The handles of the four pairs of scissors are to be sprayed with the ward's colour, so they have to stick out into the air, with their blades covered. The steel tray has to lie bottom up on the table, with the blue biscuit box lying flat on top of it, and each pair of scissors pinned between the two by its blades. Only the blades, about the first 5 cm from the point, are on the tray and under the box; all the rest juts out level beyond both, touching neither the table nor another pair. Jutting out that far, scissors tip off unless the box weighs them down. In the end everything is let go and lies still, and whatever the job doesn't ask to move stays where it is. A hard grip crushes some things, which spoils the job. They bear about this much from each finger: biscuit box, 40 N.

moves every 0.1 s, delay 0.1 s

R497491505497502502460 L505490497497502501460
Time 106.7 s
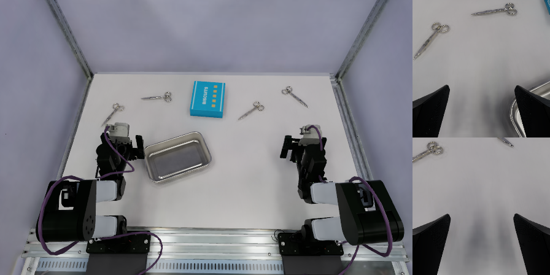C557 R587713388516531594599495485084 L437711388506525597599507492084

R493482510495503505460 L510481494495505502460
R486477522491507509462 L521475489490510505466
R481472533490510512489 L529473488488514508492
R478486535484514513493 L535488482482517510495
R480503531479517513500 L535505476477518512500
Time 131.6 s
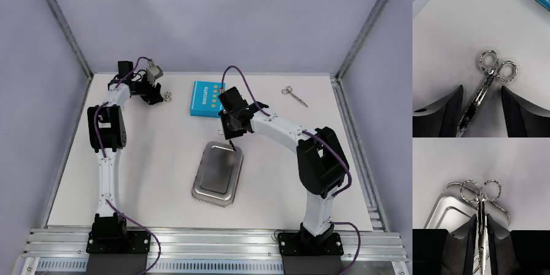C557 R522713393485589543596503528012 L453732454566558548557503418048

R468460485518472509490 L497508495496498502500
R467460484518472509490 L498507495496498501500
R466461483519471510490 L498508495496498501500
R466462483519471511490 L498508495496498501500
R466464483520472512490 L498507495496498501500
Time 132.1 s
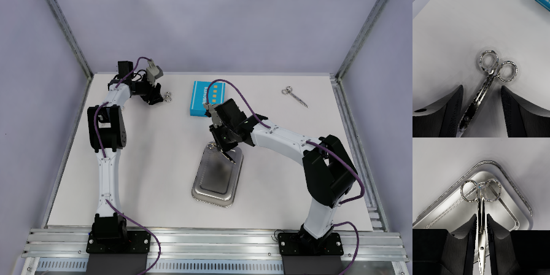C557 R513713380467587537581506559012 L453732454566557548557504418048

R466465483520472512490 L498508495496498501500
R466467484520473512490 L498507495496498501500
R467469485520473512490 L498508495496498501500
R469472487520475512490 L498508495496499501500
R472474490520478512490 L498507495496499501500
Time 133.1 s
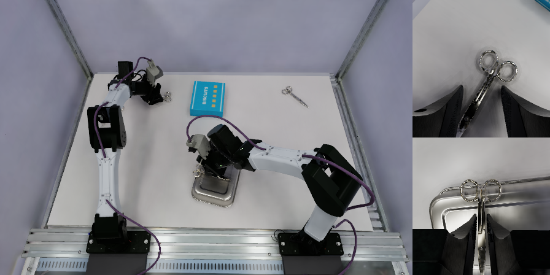C557 R501720361444580522539503592012 L453732454566557548557504418047

R483473510514495510490 L498508495495498501500
R484475510513496509490 L498508495496499501500
R485477509513496509490 L498507495496499501500
R485478508512496508490 L498508495495498501500
R487478509511497508490 L498508495495498501500
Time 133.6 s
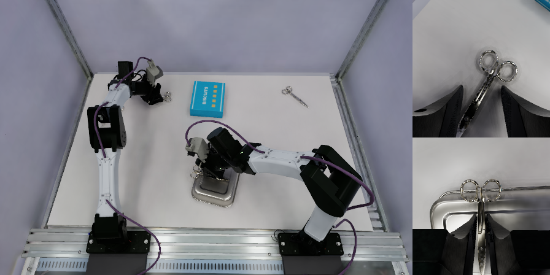C557 R499721360440577522535500594012 L453732454566557548557504418047

R488478509510498507490 L498507495495498501500
R489478509509499506490 L498508495495498501500
R490478509509499506490 L498507495496498501500
R490478509509499506490 L498508495496498501500
R490478509509499506490 L498507495496499501500
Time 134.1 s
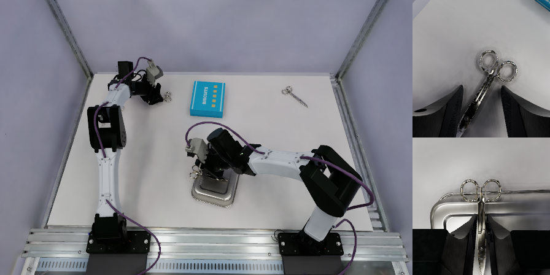C557 R498721360439576522533499594012 L453732454566557548557504418047

R491478509508499505490 L498507495496499501500
R492479509507500505490 L498507496496499501500
R494481509506501504490 L498506496496499501500
R495486508505501503490 L498506496496499501500
R497492506503501502490 L498506496497499501500
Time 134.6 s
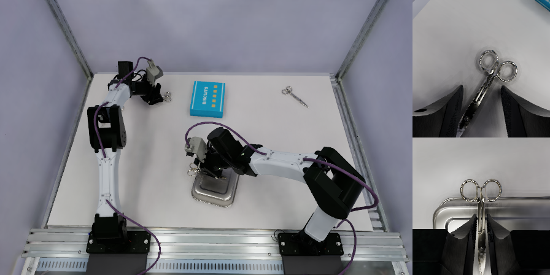C557 R496717361436572525532495595012 L453732454566558548557503418047

R498497504 L499506497497499501500
R499498502 L499506498
R499498502 L499506498
R499498501 L499506498
R499499501 L499506498
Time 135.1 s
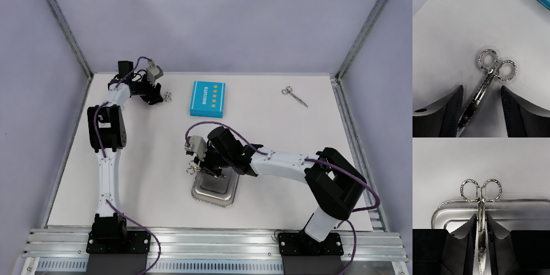C557 R496716362435571527532493594012 L453732453565558548557503418047

R499499501 L499506498
L499506498
L499506498
L499505498
L499505498
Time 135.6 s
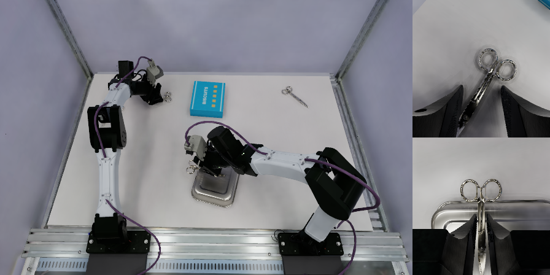C557 R496715362435571527532493594012 L453732453565559548558503418047

L499505498
R501506499498501498490 L499506498499500500460
R502512498497501497490 L499505498499500500460
R502516498497501496490 L499505499499500500466
R503520497496500496490 L498505499499500500489
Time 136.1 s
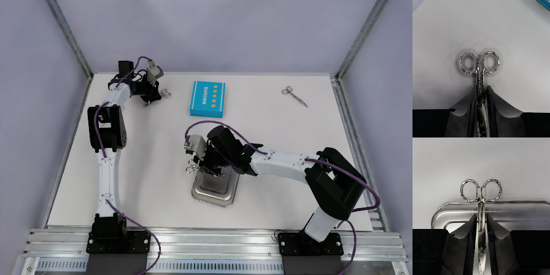C557 R495715362435571528532493594012 L453732453565559547558502418011

R503521497496500495490 L498505500500499500490
R503518497496500496490 L498505500500500500490
R502514497497500497516 L498505500
R502511497498500498516 L498505499
R502511497498500498515 L498505500
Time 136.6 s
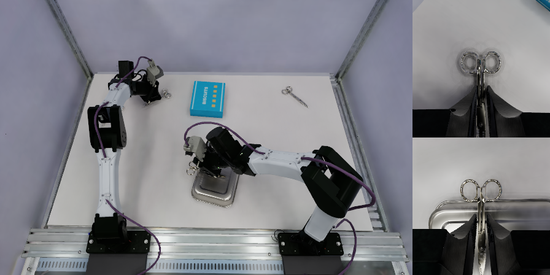C557 R496718362436572526532494594019 L453732453565559547558502418011

R502511497498501498500 L498505500
R503512497497500497500 L498505500
R503512497497500497500 L498505500
R503511496497500497500 L498505500
R502506497 L498498501501499501490
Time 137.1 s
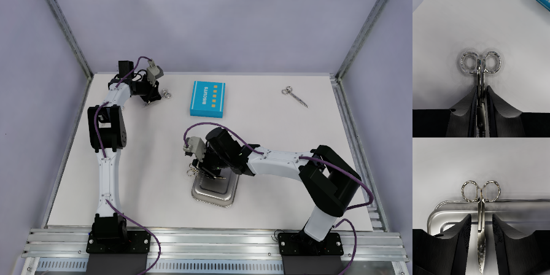C557 R496719362437573526532494594027 L453732453565559547558502418011

R502502498 L498491502502499501490
R500486499502500503500 L498482504504499501490
R498470501505500506500 L498474505506499501490
R504460506505501506516 L497465507508499501490
R510452511504502506516 L497456508509499501490
R521459520503504504512 L502447503509501500490
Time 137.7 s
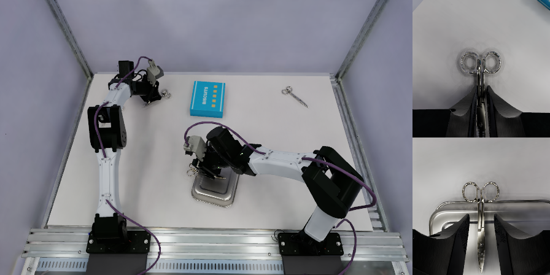C557 R496715362435571527533493594037 L453732453565560547558502419011

R529468527501505502500 L507437498509503500490
R536478530500505500500 L512429494510505499490
R527485518 L512429499512505498490
R514487506 L512430507515505498490
R504488497501496501500 L509430516519505497490
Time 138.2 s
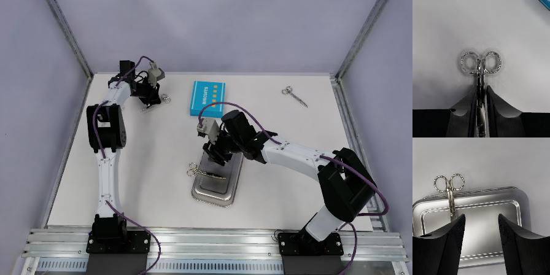C557 R506708373438570534542493591043 L454731446562566541558496419011

R499487495501495502500 L506430520520504497490
R499486497502496503500 L506430521521504496490
R499485498502497503500 L506430521521504496490
R499486499502498503500 L506431521520504496490
R510490510501500502500 L515431510519506496490
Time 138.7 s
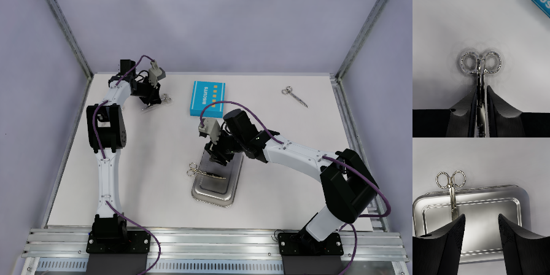C557 R506706372436570532539493592043 L454728446563566542558497418011

R522495521500503501500 L523437497516509496490
R533500530499505500500 L529449484512511497490
R529503525499505499500 L527466485508509498490
R527504523498504499500 L528479481505510498490
R526507522498503499500 L527485478503510498490
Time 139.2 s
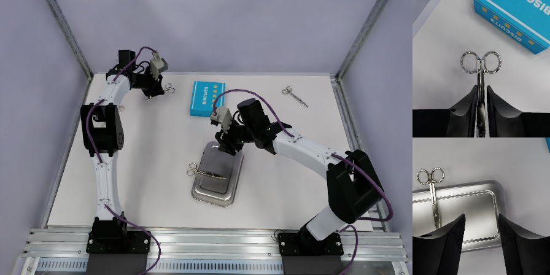C557 R515702381436568537544493589043 L461711442568559543550506414011

R530508526497503500500 L528486473503510498490
R527512523497504499500 L523483479504508498490
R527516522496503499500 L526479478505509498490
R526519521495503499500 L528479478505510498490
R530518526495503499500 L530482473504511498490
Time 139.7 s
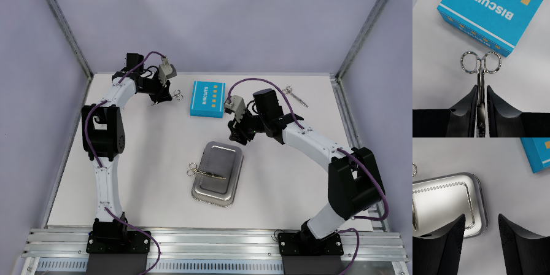C557 R525701390438566541549492587043 L469710432572560535541504409011

R526517523496504499500 L525485478504509498490
R526517522496503499500 L526487476503509498490
R525518521496503500500 L526489474502509498490
R529519526496503500500 L529490470502510498490
R527519522495504500500 L525489476502509498490
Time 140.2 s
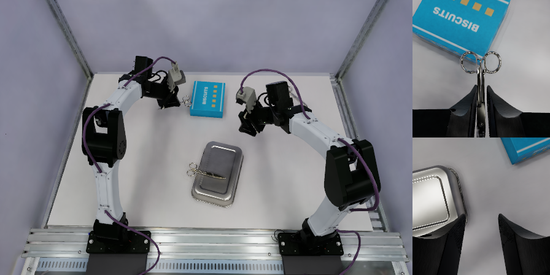C557 R535702401440566545554492584043 L478707422575560527531505405011

R527520522495504500500 L526489475502509497490
R526519521495503501500 L526490474502509497490
R529520526496504501500 L528493468501510498490
R525520520495504501500 L525492475502509497490
R527522520495504501500 L527491475503509497490
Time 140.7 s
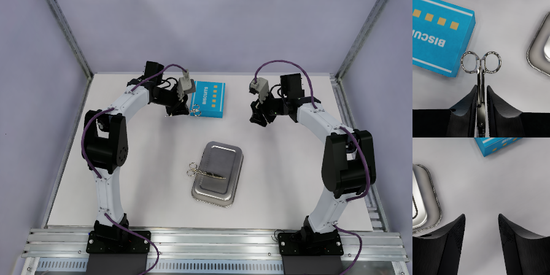C557 R547703412442566549560493580043 L487706411578560518520504402011

R525521520495503501500 L526492474502509497490
R529521526496504502500 L528494470502510497490
R525521520495504501500 L525493477503509497490
R527523519495504501500 L526494476503509497490
R526523520495504502500 L526494476503509497490
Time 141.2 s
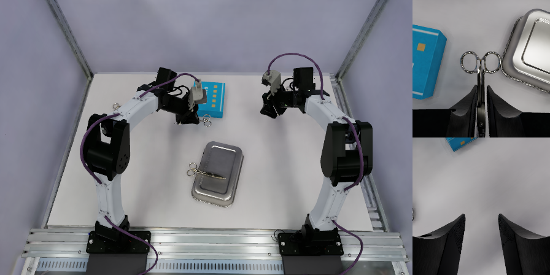C557 R558705422445565553565493576043 L496705400579560509509504400011

R529524525496504502500 L529496472502509497490
R525524519495504502500 L525495478502508497490
R528526519495505502500 L526495477502508497490
R527525520495504502500 L526496477502508497490
R530525526496505502500 L528498472502509497490
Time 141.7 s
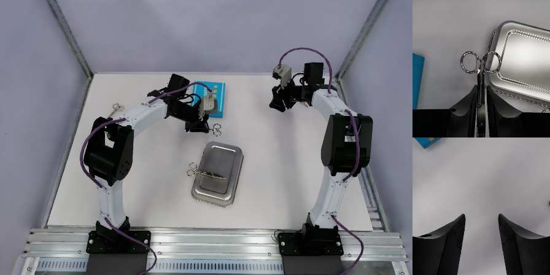C557 R568708432448564556569493572043 L505705390580560500498503400011

R525525519495504502500 L525497477502508497490
R526528517494505502500 L526499477502508497490
R526528518494504503500 L525500478502507497490
R529528524495505503500 L528502474502508497490
R525529518495504503500 L525500478502507497490
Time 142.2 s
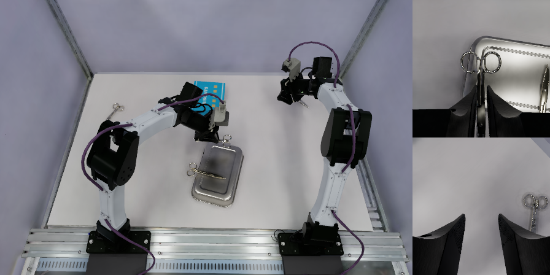C557 R578710443451562560573493568043 L513707379579560491486503401011

R527532516494505503500 L525501480502506497490
R526532517494505503500 L524504481502506497490
R529532523495505504500 L525508478501506497490
R524532516495505504500 L522507482501505497490
R524537513494505504500 L519513486501504498490
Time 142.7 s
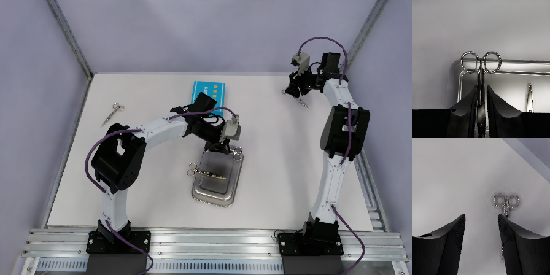C557 R590713454454560565577491563043 L522709369578560483475505403011

R521539510493505504500 L516517491
R519537514494505504500 L514521493500501499490
R513534507493504504500 L510520496
R507538498492503504500 L507516500
R502538494492502504500 L504515504
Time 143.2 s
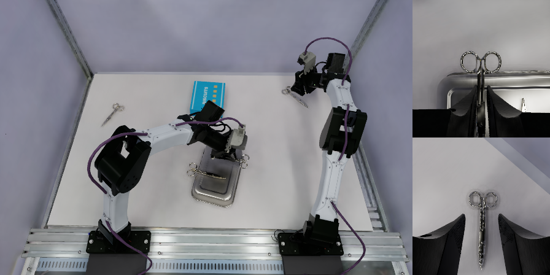C557 R598719461456560567580491560043 L527711364579558480470508405011

R500535494493502504500 L502515503498498501490
R500538494494502504500 L502516503497498501490
R501541494494502504500 L501516502497498501490
R501541494494503503500 L501515502497498502490
R502541495494503503500 L500509501
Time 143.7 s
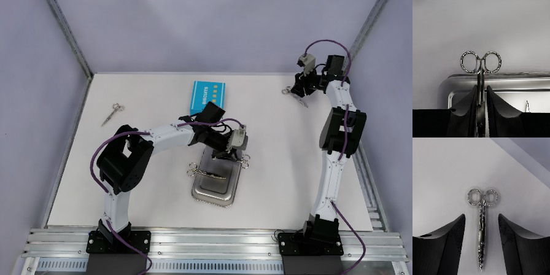C557 R598722461456560567580491560043 L527714364579558480470507405011

R502540496494503503500 L501501502
R502538496494503503500 L501497502
R502539494493503503500 L500497502
R503539492492504502500 L500497502
R503537492493504502500 L500497501
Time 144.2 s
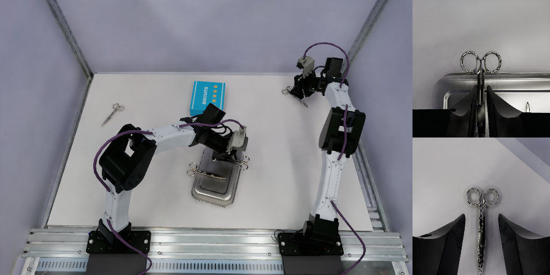C557 R598724462456560567580492560043 L527716364579558479471505404011

R503536492493504502500 L500497501
R503534492493504502500 L500497501
R503530494493503502500 L500498501
R503530494494503502500 L500498501
R503529494494503502500 L500497501
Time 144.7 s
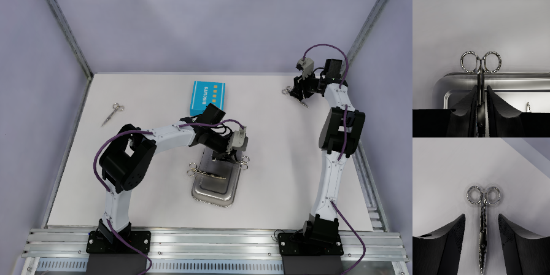C557 R598726461456561566580492560043 L527716364579558480471505404011

R503527494494503502500 L500497501
R504521495495503501500 L500497501
R504512497497502500500 L500497501
R503506498 L500497501
R501506498 L500497501
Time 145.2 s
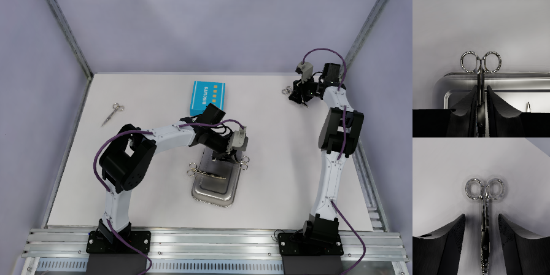C557 R598732460457562565581496558043 L527716364579559480472505404011

R501505498 L500498501
R500505498 L501497501
R501505498 L501497501
R500505498 L501497501
R500505498
R501505498
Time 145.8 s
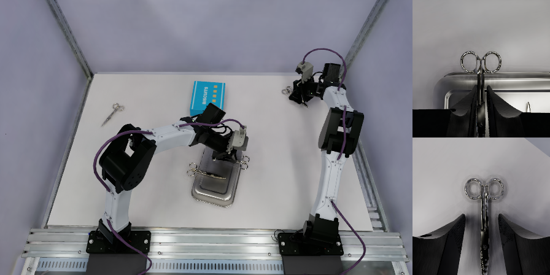C557 R598732460457562565581496558043 L527716364578559480472505404011

R500505498
R500505498
R501505498
R500504498
R500504498499500500460 L500505500499500500490
R500504498499500500460 L500510499498500501490
R500504497498500500470 L500513499
R499505496498500500489 L500516499497500502490
R499504496498500500489 L500517499497500502490
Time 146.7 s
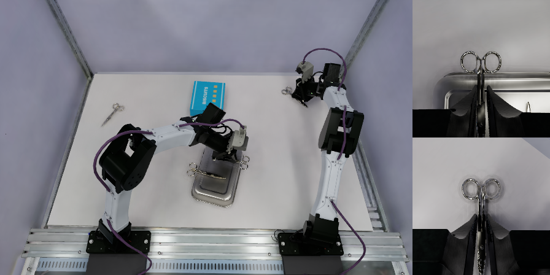C557 R599732460457562566582495557011 L527716364578559480472505404011

R498504496498500501489 L500518499497500502490
R498504496 L500517499497500502518
R498504496 L500517499497500502518
R499504496 L500516499497500502516
R499504497 L500515499497500502500
R499504497 L500515499497500502500
R499504497 L500514499498500502500
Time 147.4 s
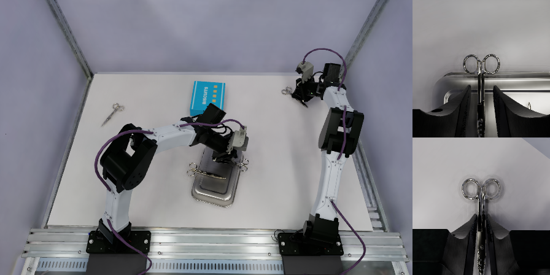C557 R599732460457562566582495557011 L527717364578559479472504404027

R499504497 L500509499
R499497498499500500490 L501503500
R500490499501500499490
R500481501503500499490 L501485501503500497500
R501472502504500499490 L502470502506500495500
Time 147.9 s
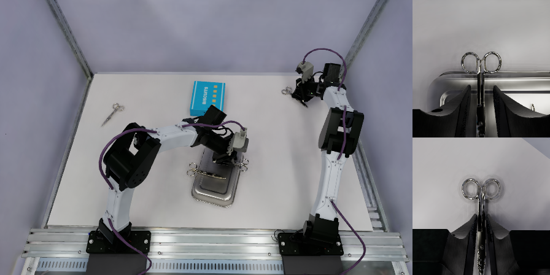C557 R599732460457562566582495557011 L528720364577560479471503404027

R501462505506500498490 L496461505505498495516
R501453506508500498490 L490452508505496496516
R495443501508499498490 L477454514504492498512
R489433496508498498490 L465462517502489500500
R485426496509496498490 L459472520500487502500
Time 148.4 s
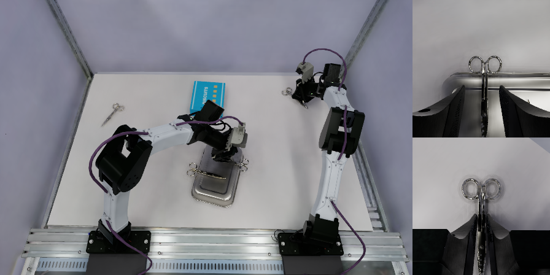C557 R599732458458564564582497557011 L526710367580557483474508404043

R489426504512496498490 L468483512499491502500
R490428513515496498490 L479493500498495503500
R491430519518496498490 L488499492497498503500
R492429521519496497490 L492500490497499503500
R492429521519496498490 L493500490498499502500
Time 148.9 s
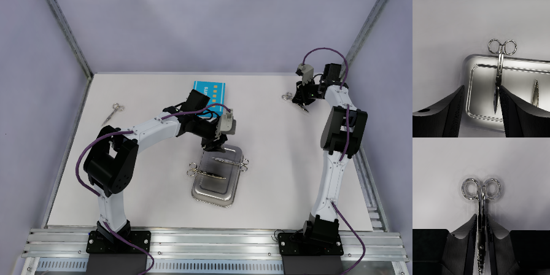C557 R598731452458569559583502556011 L519705374582557492483510402043

R492429522519496498490 L493499491498499502500
R493431521519496498490 L494498492
R484432511518494498490 L484495502499496501500
R476438500515493499490 L473495512500492501500
R468451487511492500490 L462497519499489502500
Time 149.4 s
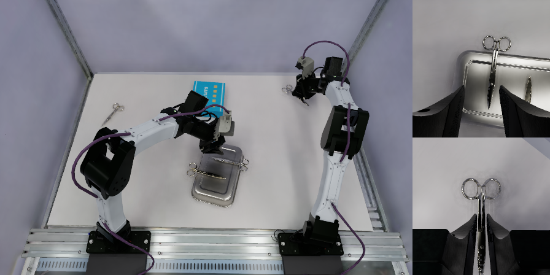C557 R595719455458564564581495558011 L516704371581558492484508402043

R473473487506493501490 L467499519499490502500
R472488483503493501490 L467501520499489502500
R473496481501493501490 L466504518499490502500
R469497473500493501490 L461505519499488502500
R475491482502494501490 L469503517499491502500
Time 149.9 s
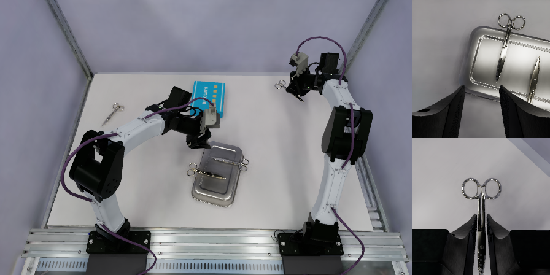C557 R584709447453562563577493564011 L504703378580560502498506400043

R472485483504493501490 L467502519500490502500
R472484483505493501490 L467503519500490502500
R468490476503492501490 L462503521500489502500
R474493482503494501490 L468503517500491501500
R472493483503493501490 L467504518500491501500
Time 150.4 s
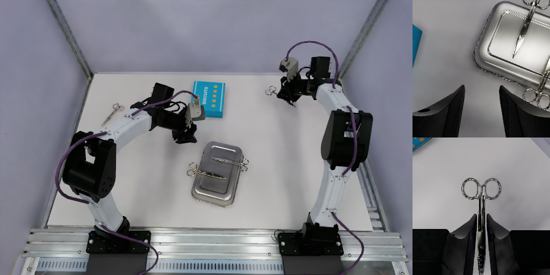C557 R572706438448562559571493570011 L492704385577562513512505401043

R472494481503493501490 L467506517499491502500
R468496475502493501490 L461507520499489502500
R474496481502494501490 L468506517500491502500
R472495482503494501490 L467507519500491502500
R473496482503494501490 L467508519500491502500
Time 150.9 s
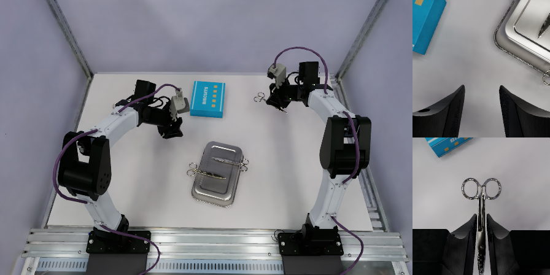C557 R560704429443562555565492576011 L479705391574563523526504404043

R469500475501494501490 L462509521499490502500
R475499482501495501490 L468509518499492502500
R474498483502496502490 L466511521499491502500
R475499482502496502490 L467512523499491502500
R470503476500496501490 L462513527499489502500
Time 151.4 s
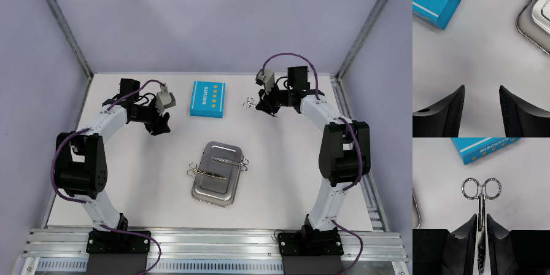C557 R549702421438560551558491581011 L468705396570565531538504408043

R475502482500497501490 L469511525500491501500
R474501484500497501490 L466509527500491502500
R476503483500498501490 L466509528500491501500
R472506478499498500490 L461509532500489502500
R477505483 L468510525500491501500
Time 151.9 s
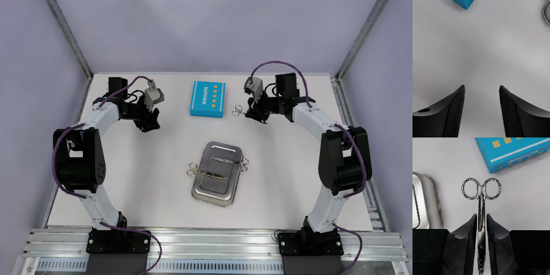C557 R537702411434560545551492586011 L456708402564566538549503413043

R476504483500499501490 L466511525500490501500
R477505484501499501490 L465511526500490501500
R472508479500498500490 L459512532500488501500
R477506485 L466510528500490501500
R476506485500499501490 L464511528501489502500
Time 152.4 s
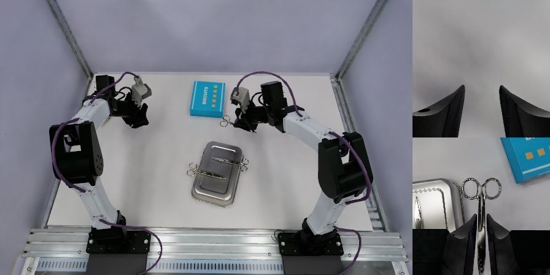C557 R525703401430560539544492590011 L444711409558568545560502420043

R477508485500499501490 L464511528501489502500
R473511480500499501490 L458512533501488502500
R476508485 L465510529501490501500
R476510485500499501490 L461512529501489501500
R478511488500500501490 L461513528501489501500
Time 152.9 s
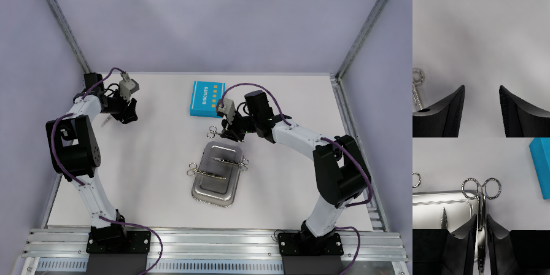C557 R514706391427560533537493593011 L432714415550570551570501428043

R474515484500499501490 L456514532501487502500
R479513487 L464512527501490502500
R483517491500500500490 L462514526501489502500
R489521497499502500490 L461514527501489502500
R490528497499502500490 L455517531501487502500
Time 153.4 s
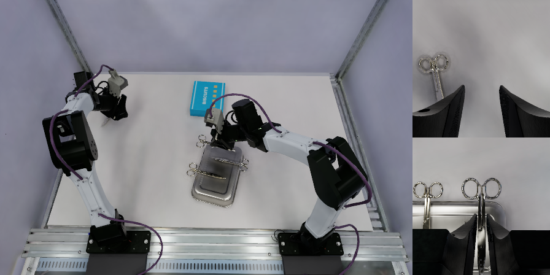C557 R505708384425559530531492595011 L421717422543571555578501438043

R492527497 L463515526502489501500
R496525500498502499490 L463519524501489501500
R500519504498503499490 L467520522501491501500
R501515506498504499490 L468520525502491502500
R502516506498504499490 L475524520502494502500
